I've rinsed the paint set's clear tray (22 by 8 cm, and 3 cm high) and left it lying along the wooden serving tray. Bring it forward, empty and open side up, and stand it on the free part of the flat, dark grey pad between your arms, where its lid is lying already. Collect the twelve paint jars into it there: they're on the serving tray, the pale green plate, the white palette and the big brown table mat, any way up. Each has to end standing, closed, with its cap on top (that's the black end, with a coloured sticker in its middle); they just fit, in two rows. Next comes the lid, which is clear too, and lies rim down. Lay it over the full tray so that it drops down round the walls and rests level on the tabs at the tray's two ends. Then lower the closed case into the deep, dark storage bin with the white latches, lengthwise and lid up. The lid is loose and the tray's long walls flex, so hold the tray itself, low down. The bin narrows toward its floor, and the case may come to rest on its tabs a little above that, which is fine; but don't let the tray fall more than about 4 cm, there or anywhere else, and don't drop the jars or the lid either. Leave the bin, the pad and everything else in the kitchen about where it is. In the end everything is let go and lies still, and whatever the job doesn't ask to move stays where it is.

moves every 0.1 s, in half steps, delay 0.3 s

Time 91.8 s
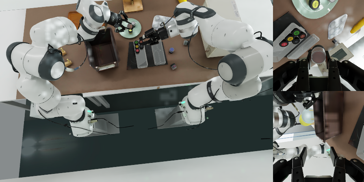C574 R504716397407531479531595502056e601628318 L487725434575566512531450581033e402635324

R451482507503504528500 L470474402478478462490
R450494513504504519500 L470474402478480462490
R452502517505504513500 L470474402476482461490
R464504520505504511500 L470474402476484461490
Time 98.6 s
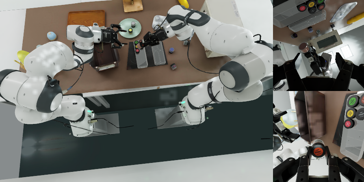C574 R506725397419557484556582508034e600628313 L484717407588544519499461592077e405630293

R501546508512498447490 L517550584526532541500
R501550512512500447490 L517550584524532541500
R499554514512500447490 L518550582520532540500
R496556518512500447490 L517550584518534540500
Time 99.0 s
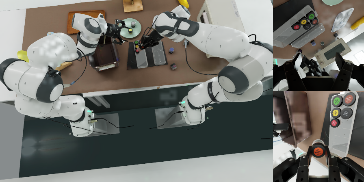C574 R506731396439578487577562512034e598629312 L486723416577561516521451585077e405631303

R494558519510498447490 L518552582516534538500
R494558521510498447490 L518554582514536538500
R492558521507498450490 L516558582514536538500
R492560517505498452490 L511562584512538537500
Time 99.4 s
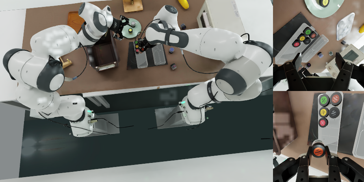C574 R507737395463593494592537514034e595629313 L486728424563576514544450574077e405633314

R494562516502498460490 L508564581510538537500
R494564516501498468490 L504568579506540539500
R496564516500496480490 L498570576502540540500
R499564514499496488490 L494572576502540540500
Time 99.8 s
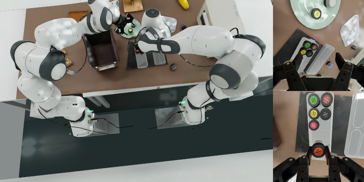C574 R506744396488599500598512514034e589629319 L488732433548587512566455561077e405637326

R504556519499496492490 L492576576500540542500
R505550525500496496490 L488580575500542542500
R509538533 L485584571498542542500
R512530539 L483588569496542542500
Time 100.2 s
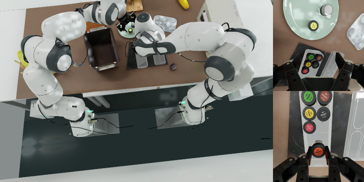C574 R506752397498600500599502514034e586631327 L488738440532594508583468545077e407643337

R512524543 L482590560494538538500
R509520545500494498490 L481588552495534532500
R506518543500494498490 L481582544495528526500
R500518538500492498490 L478574536496522522500
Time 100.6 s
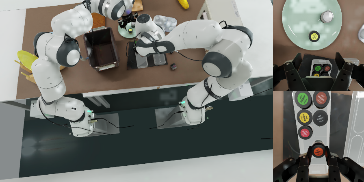C574 R508756400499600500599501513034e584631331 L488745446515599503594485529077e412651346

R499516532498492498490 L477564532496516518500
R497516528498490498490 L475556528496512516500
R499516528498490498490 L473552525497512514500
R500516524498490498490 L473550523499512512500
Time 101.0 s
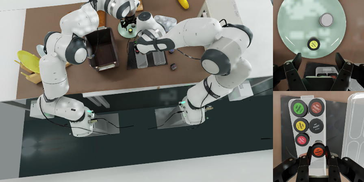C574 R509756404499600500599501511034e584632333 L488753450506600501598494519077e417659352

R502516524498490496490 L474552521499510512500
R502516524498490496490 L474554519499508512500
R502516520498490496490 L476550520499508510500
R502516516498490496490 L476544520499508510500
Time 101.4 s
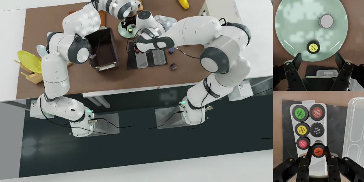C574 R508757406498600500599501511034e584632335 L488755450504600500598496517077e418661354

R505514513498490496490 L476540522499508508500
R505514513498490496490 L476538522499508508500
R505514513498490496490 L476538522499508508500
R505514511498490496490 L478538522499508508500
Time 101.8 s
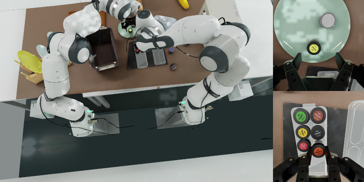C574 R508757407498600501599501511034e583633336 L488757450503600500599497517077e418662355

R503514508498492498490 L482534518499506508500
R501510506498494498490 L489524513499504506500
R500506502 L495512506
hold
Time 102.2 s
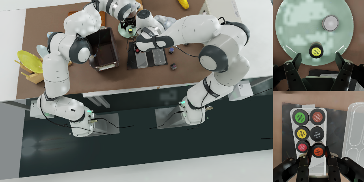C574 R509757408499600501599500513034e583633337 L486759452502600500599499515077e419663355

L500492498
L498490496
L496492496
L494496495
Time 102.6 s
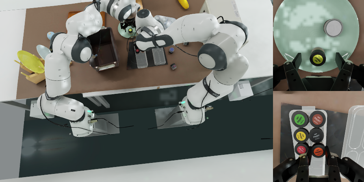C574 R509758409500600500599500515034e583634338 L485763453500600499599500513077e419666357

L494498495
L494498495
L496498496
L497498494
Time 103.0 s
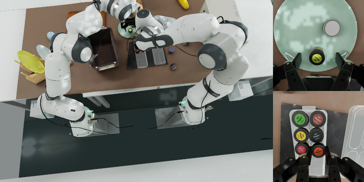C574 R509758409500600500599500516034e583634338 L486762453500600500599500513077e420666357

L497498494
L497500494
L497500494
L498502496
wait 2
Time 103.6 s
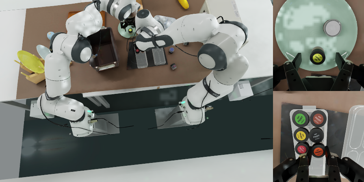C574 R508758409500600500599500516034e583634338 L485762453499600500599501513077e420666357

hold
hold
hold
R502500498500502500514 L502500502500500498460
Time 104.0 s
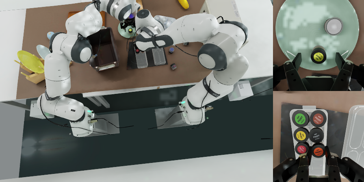C574 R509758409500600500599500516034e583634338 L485762453499600499599501513077e419665357

R502500498500502500512 L502500502500500498460
R502500498500502500512 L502500502500500498460
R500500500500502502506 L502500502500500498460
R498488504 L502500502500500498460
R498480504 L502500500500500498465
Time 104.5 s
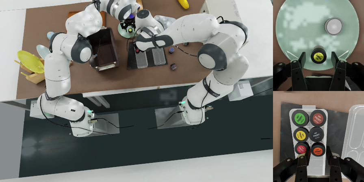C574 R509759409501600500599499516043e583634338 L485762453499600499599501513052e419665357

R504462502500512502500 L502500500500500498466
R508446503500518502500 L502500498498500498466
R522430502500532502531
R534420502502542500531
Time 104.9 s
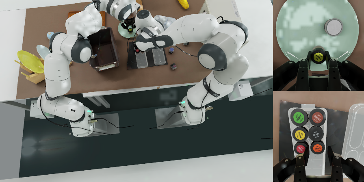C574 R509759409501600500599499516046e583633338 L485762453499600500599501513034e419665357

R550422501502550500529 L502492496
R562432498502554500517 L502482496
R573448497502556502505 L505458488
R581460494500556502500 L508436481
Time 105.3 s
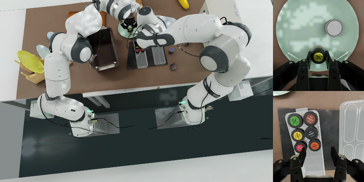C574 R511753409500600499600500501066e584632335 L485762453499600500599501513034e419665357

R581470492500554502500 L514420461
R577474492500550500500 L518416444
R563476492502542500500 L519426438
R557478492502540500500 L520442424496496502490
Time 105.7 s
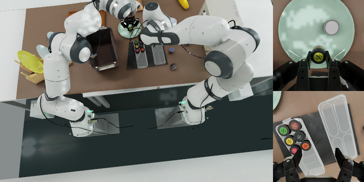C574 R520748411500600499597500474077e588630328 L486757453500600501599500513034e419663355

R553480491502538502500 L521456412496496502490
R555480492502538502500 L526464402496496502490
R543480494502528502500 L520474422
R543482494502528502500 L522478422
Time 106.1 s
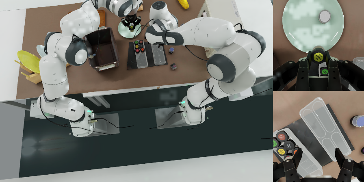C574 R529747411501600499589499454077e590629324 L489746446500600501599500512034e418657350

R543482494502532502500 L525482418
R549484495502536502500 L531484411
R541484496504528502500 L526488426
R543484496504530502500 L528490422500494498490
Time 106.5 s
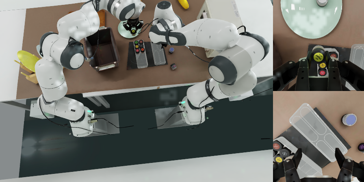C574 R535747411501600499581498442077e591629321 L492742434499600500599501512034e417650343

R543486496504532502500 L529492419500494498490
R547488497504536502500 L534494409
R538486498504528504500 L528494426
R540488500506530505500 L528502426
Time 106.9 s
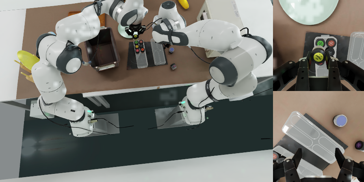C574 R541748411502600498572498431077e592629319 L496741423499600500599501513034e417646337

R544490501506534503500 L528512424
R548492501506536503500 L532520423
R556500500506544503500 L532538423
R562504500506550503500 L532550427
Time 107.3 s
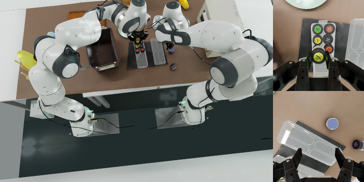C574 R547749411501600497561497421077e593629318 L500742412498600500599502513034e417642332

R564514501506554503500 L523558448
R562522500506556503500 L515560467
R548528501506550503500 L507548489
R536530500506542503500 L504536502
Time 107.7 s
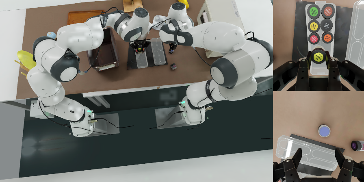C574 R554752411501600497543497410077e594629316 L503749401499600500599501514034e418641329

R522526500506532503500 L505526511
R512524503504522502500 L505518515
R505522507504516502500 L505512515
R501520508502512502500 L505510515
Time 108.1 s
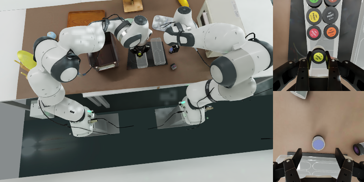C574 R562757411501600498521498402077e594629317 L503756397499600499599501514034e418641329

R499522510502510502500 L505508515
R497516512502506502500 L507506515
R497516512 L502506516
R497516512 L498506518
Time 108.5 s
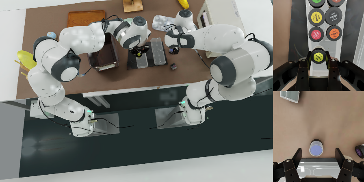C574 R564760410501600499514499401077e594629317 L502757397499600499599501515034e418641329

R497512512 L498504516
R497508512 L498504516
R497504512 L501502514
R497502512 L503500512
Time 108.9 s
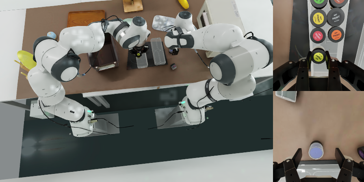C574 R564763410501600499513499401077e594629319 L501758398499600499599501516034e418641329

R497500512 L503500512
R497500510 L505498513
R495500508 L505498513
R495500506 L505498511
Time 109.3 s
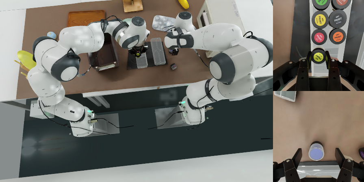C574 R564764410501600500512500401077e594629320 L500759398499600499599501516034e417641329

R496498504 L505498509
R496498504 L505498507
R496498504 L508498505
L508498505
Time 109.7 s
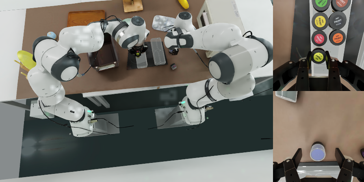C574 R564764411501600500512500401077e593629320 L500759399500600499599500515034e417641329

L506500503
L506502501
L504504500
L502504500
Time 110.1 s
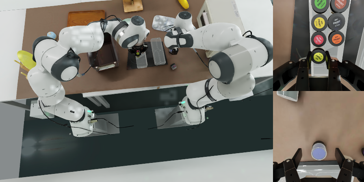C574 R563764411500600500511500401077e593629321 L500758400500600500599500515034e417641329

hold
hold
hold
hold
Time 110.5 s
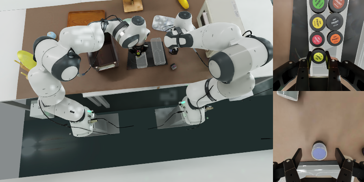C574 R563764411500600500511500401077e593629321 L501759400500600500599500515034e418641330

hold
hold
hold
hold
hold
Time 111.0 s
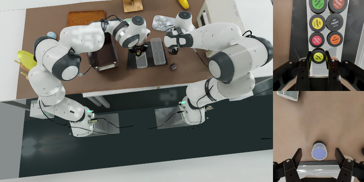C574 R563764411500600500511500401077e593629321 L501759400500600500599500515034e418642330

hold
R500498500500500500460 L500498498500498500514
R500498500500500500460 L500498498500498500511
R500498500500500500460 L500498498500498500511
R500498500500500500460 L500498498500498500506
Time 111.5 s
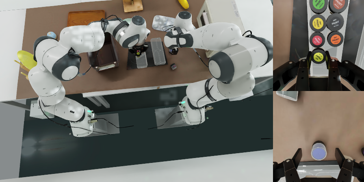C574 R563764411500600500511500401076e593629321 L500759400500600499599500515034e418642330

R502500498500500500460 L500492498
R502500498500500500466 L500484498500498498500
R502500498500500500467 L498468498501498490500
R502500498500500500467 L496454496504498484500
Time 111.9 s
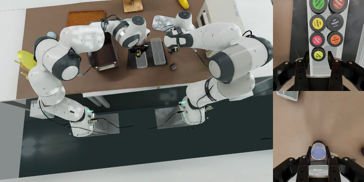C574 R563764411500600500511500401034e593629321 L500759400500600499599500515045e418642330

R502492498 L493438493505498470512
R500482498 L489430489506500458512
R498462498499500506490 L476430483507500450511
R496440500499500510490 L462434480511498449500
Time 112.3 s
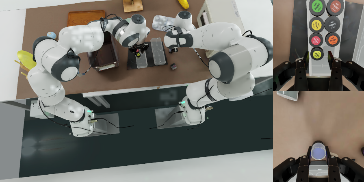C574 R563764411500600500511500401033e593629321 L502755401503600501599497516045e417640328

R490418497500498520490 L454438479513498449500
R485400492499496528490 L450442479515496449500
R471396487498494540490 L450444481515496449500
R462398482497494546490 L448446482517494450500
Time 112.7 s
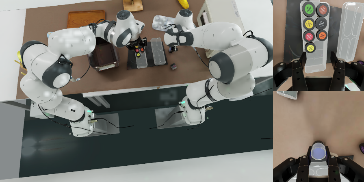C574 R562761411497600497510498400033e594629319 L503744401527596502595473515057e412635319

R452406479497494550490 L443448488517492452500
R446414478497494552490 L441448490517492452500
R440422478497494552490 L443448488517492452500
R438426477497494552490 L446448482515494451500
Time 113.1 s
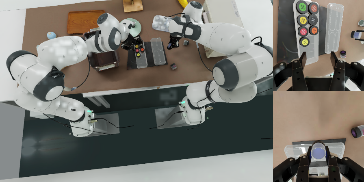C574 R556748410477597494510496401033e596629312 L500735398553585505584447514057e407631306

R436428477497494552490 L446446478513494449500
R434430477497496552490 L446446478513494449500
R434432477497496552490 L444446478513494449500
R434434477497496552490 L444448476513492449500
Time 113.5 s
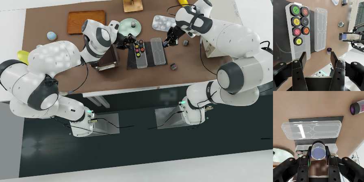C574 R546736407452587489513495401033e600629309 L495727398573568511567426511057e403630297

R432436477499498552490 L444448476514492447500
R432440479499498552490 L446448476514492447500
R432446477497498552490 L454450479512490447500
R432454475497498552490 L461452484512490447500
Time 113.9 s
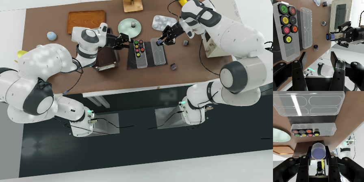C574 R534726404430570485516495401033e602629309 L490719396588545513545411508057e398630291

R432462477495498552490 L483462492511488453500
R432470479495500552490 L502470500511488457500
R430478481493500550490 L521486510509488469500
R427482482493500550490 L536500518506490477500
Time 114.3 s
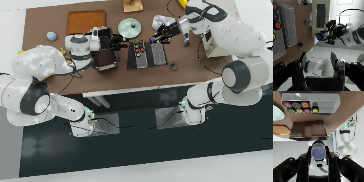C574 R522715401413547483518497402033e604629310 L486711393597519513519402505057e395630290

R451498489496500534490 L528512521505490486500
R455506491497500528490 L524516523503490494500
R456506493497500526490 L517512526502490498500
R455504491498502524490 L513508526504490498500
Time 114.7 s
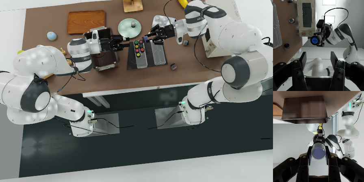C574 R510708397404521481519498402033e603629314 L489706391599502514502400502057e395629292

R468510495498502516490 L508508523504488498500
R474516495499502510490 L504512523504488500500
R478516496499500508490 L500514520502488500500
R476514496499500508490 L498514522502488500500
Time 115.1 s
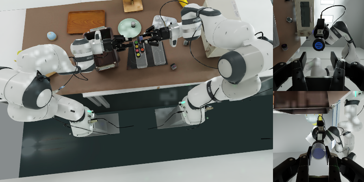C574 R503706396402507481519499402033e601629320 L492706392599500514500400501057e396629295

R476516496501500506490 L498514522502488500500
R478518498502500504490 L498514522502488500500
R482520500 L498516518502490502500
R482518500 L499512510502494502500
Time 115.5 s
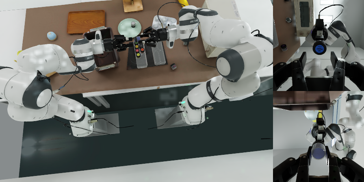C574 R499705395402502481519499402033e600629322 L493706392599500514500400501057e396629295

R482518502500502500490 L497506506
R480518500
R486520501
R486520501
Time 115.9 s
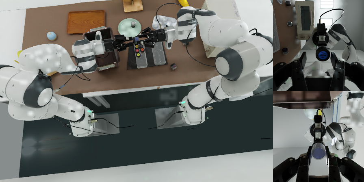C574 R497705394402500481519499402033e599629323 L493708394598500518500400500057e397630296

R488520499
R488520499
R488520499
R488520499
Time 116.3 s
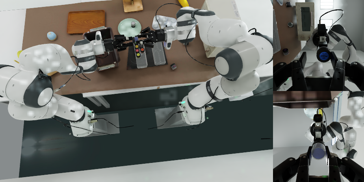C574 R496705394402499481519499402033e599629324 L493708394598500519500400500057e397630296

R488520499 L500496498
R490518497 L500496496
R490516495 L503494494
R492516495 L503494494
R492514495 L505492494
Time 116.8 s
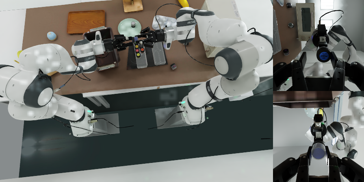C574 R496705395402498482518499402033e598629324 L492709395598500519500400500057e397630296

R492514495 L505492494
R492514495 L505492494500502498513
R492514495 L505492494500502498513
R492514495 L505492494500502498512
R498512502 L503494494
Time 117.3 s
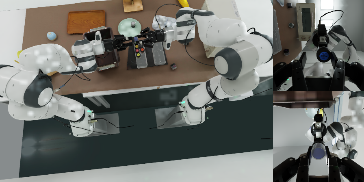C574 R496705395402498482518499402033e598629324 L492709395598501520501400500057e397630296

R505504509 L500494496
R509500511 L500496496
R509498509 L498496498
R510496505
